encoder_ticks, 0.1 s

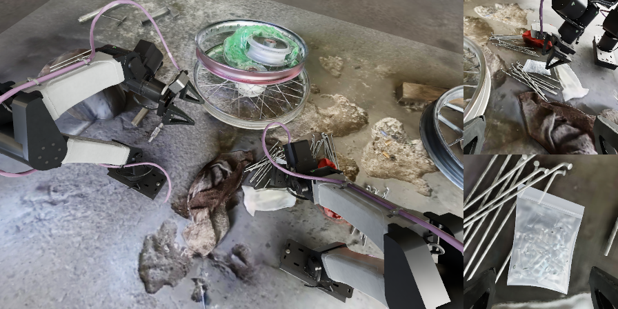R joints 42 80 30 -17 6 22, 216 -136 44, 37 19 -91, 34 -94 -6, 68. L joints 5 66 46 -60 67 68, 200 170 225, 14 -92 -38, -96 -22 18, 81. Camera -87 -87 714, 39 19 -90, 45 -89 0
2531,2955,2394,1857,2121,2296,68,2102,2802,2575,1361,2816,2827,81

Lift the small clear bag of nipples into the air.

2533,2957,2391,1862,2131,2303,68,1960,2735,2363,1840,2937,2423,82
